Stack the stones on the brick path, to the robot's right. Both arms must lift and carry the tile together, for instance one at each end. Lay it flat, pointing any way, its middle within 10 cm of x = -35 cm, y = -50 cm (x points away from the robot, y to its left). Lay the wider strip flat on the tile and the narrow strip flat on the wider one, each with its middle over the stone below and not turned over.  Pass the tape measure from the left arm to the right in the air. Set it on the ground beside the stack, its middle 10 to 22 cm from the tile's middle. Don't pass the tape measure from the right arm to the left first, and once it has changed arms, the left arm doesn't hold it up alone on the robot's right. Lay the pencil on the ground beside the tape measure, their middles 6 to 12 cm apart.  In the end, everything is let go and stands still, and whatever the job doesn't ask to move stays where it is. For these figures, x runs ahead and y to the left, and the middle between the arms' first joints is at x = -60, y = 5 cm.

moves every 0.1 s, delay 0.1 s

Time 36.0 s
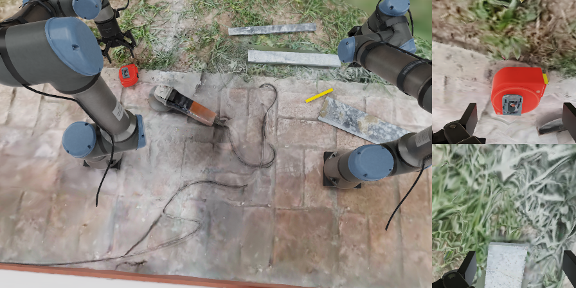C578 R629765402500600500506500400088 L409761390514587452596500528087

R415502512500506500500
R421503506500506500500
R430503501500505500500
R440503498500504499500
R451502497
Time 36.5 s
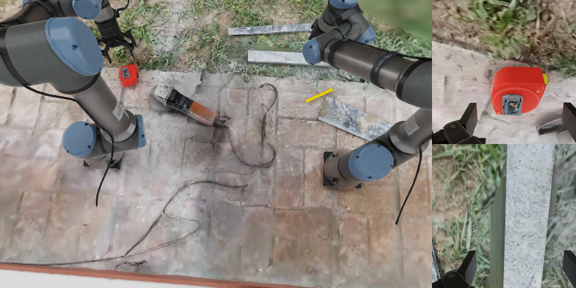C578 R595766406500600500498500400088 L409761390514587452596500528087

R464501497500502500500
R478501497
R490501498
R497500499
hold
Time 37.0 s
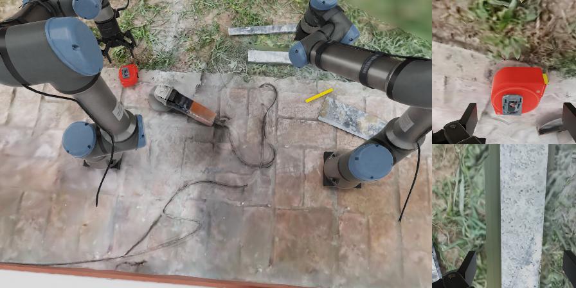C578 R585766406500600500496500400088 L409761390514587452596500528087

hold
hold
R501505499498501500488
R503509497495501500488
R504513497493501500489
R504514497493500500500
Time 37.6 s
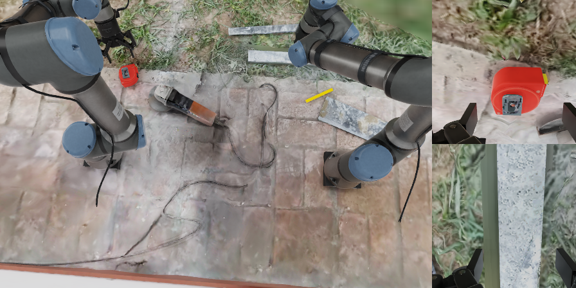C578 R586769405499600495495495400076 L409761390514587452596500528087

R502514498494500500500
R501514498494500499500
R500514498496501499500
R501514498
R501509499
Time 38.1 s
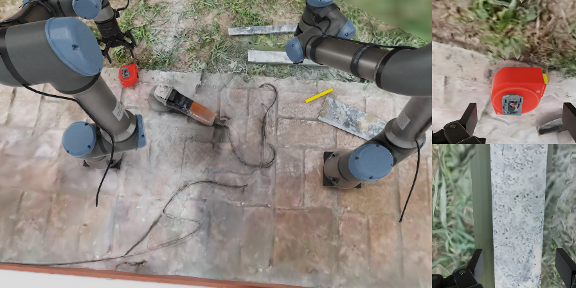C578 R586775404500599488495488401076 L409761390514587452596500528087

R501507499
R501507499
R501507499
R501506499
R500504499
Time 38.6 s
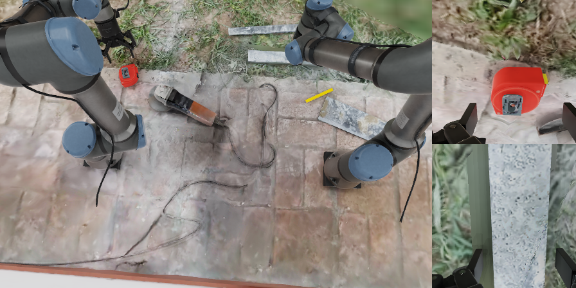C578 R586778404500599488495488401076 L409761390514587452596500528087

R501504499
R500503499500500500467
R501502499500500500467
R500501499500500500469
R500501499500499500485
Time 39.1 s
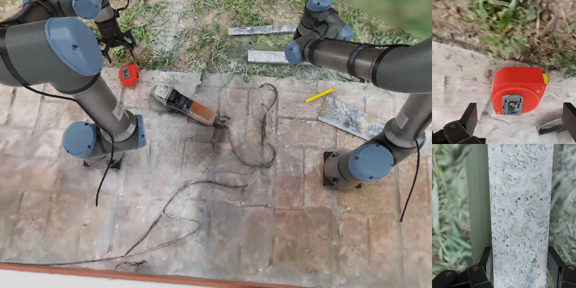C578 R586778404500599488495488401056 L409761390514587452596500528087

R500501499500500500487
R500501499500500500487
R501499499500500500487
R500498499
R500494499
R500490500
